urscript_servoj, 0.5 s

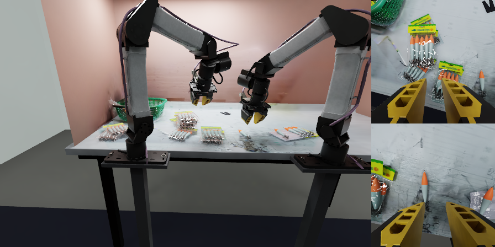R joints 38 92 56 -44 5 22, 251 -132 70, 20 5 -98, 27 -96 0, 37. L joints -53 90 71 -59 -27 -66, 247 101 154, 47 12 -87, 26 -97 0, 27. Camera -519 126 329, 94 4 -33, 5 -100 0
servoj([0.6594, 1.5988, 0.9856, -0.7629, 0.0796, 0.3834]) # right
rq_move(155) # right
servoj([-0.9334, 1.5746, 1.2331, -1.0298, -0.4688, -1.1463]) # left
rq_move(183) # left

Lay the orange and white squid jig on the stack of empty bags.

servoj([0.7111, 1.6526, 1.0135, -0.7127, 0.1182, 0.4635]) # right
rq_move(157) # right
servoj([-0.8869, 1.5207, 1.1734, -1.0088, -0.4301, -1.0673]) # left
